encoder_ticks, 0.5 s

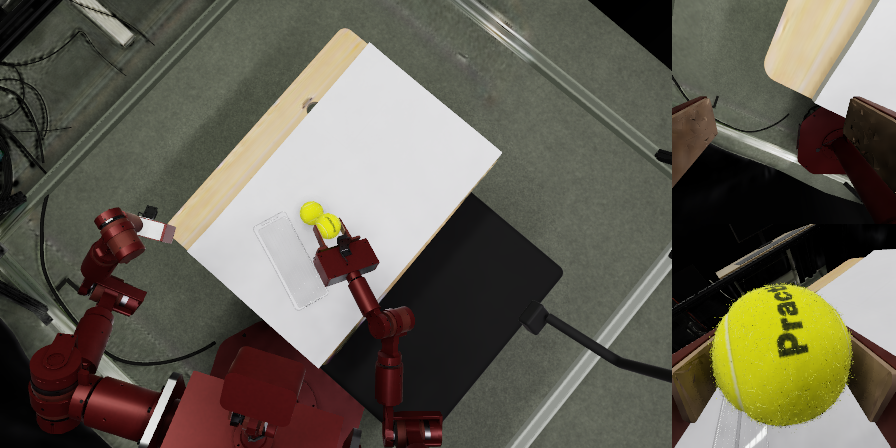R joints 137 -98 -105 -86 37 43 -17, 469 0 148, 69 65 -31, 54 -75 -37, 60. L joints 21 76 -68 -111 -38 139 -42, 336 421 134, 2 0 -100, 4 -100 0, 74. Camera 334 -60 1535, 11 3 -99, 29 -96 0
3608,936,851,1072,2467,2536,1857,60,2288,2917,1275,789,1614,3626,1568,74

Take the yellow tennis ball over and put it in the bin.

3610,938,852,1072,2463,2535,1854,20,2290,2980,1306,855,1586,3408,1490,74
